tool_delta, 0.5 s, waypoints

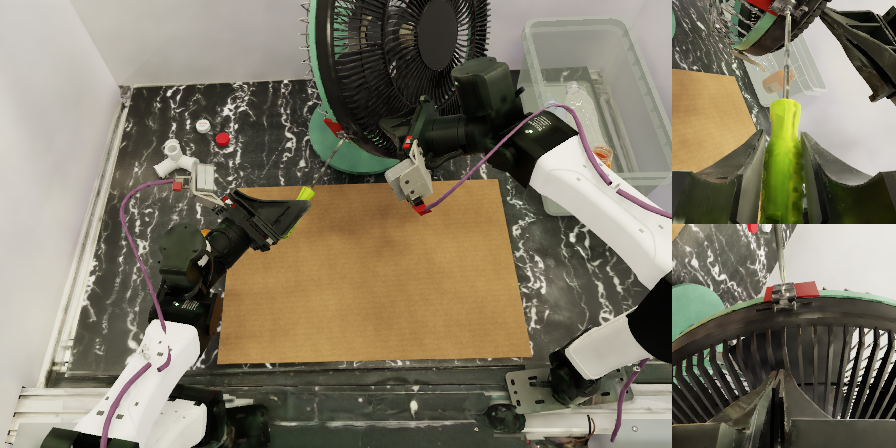R 45 642 542, -85 45 27, -41 -89 20, 0. L -98 692 435, 63 -6 77, 39 -84 -38, 23. Camera 942, -4 86 50, 100 5 0

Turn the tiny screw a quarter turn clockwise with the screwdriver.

R500500500 L506504503500501501477
